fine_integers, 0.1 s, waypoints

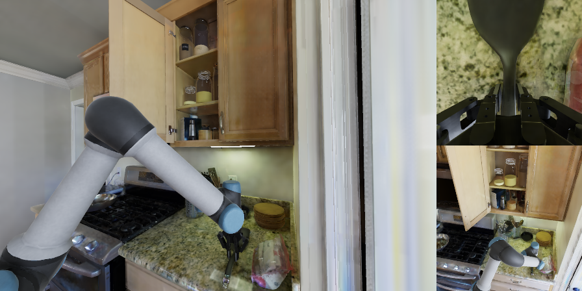R 541 -264 25, 0 0 -100, 9 -100 0, 20. Camera -24 -474 476, 90 43 0, 43 -90 -2
54083,-26435,2466,31373,1466,34,1993

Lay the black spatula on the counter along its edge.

53965,-25757,5049,31391,1497,27,75
